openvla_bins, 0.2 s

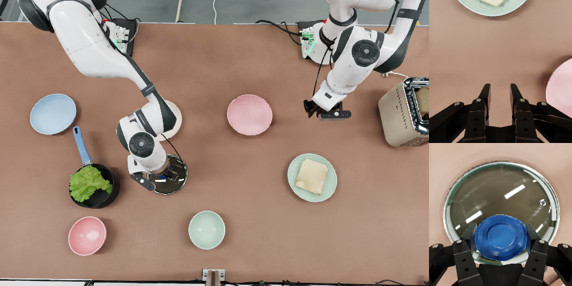R -198 120 1032, 0 33 94, -84 -52 18, 61. L 378 -110 970, 0 33 94, -100 0 -1, 28. Camera 1055, 0 -33 -94

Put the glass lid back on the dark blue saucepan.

128 128 128 127 128 128 62 128 128 128 128 128 128 81
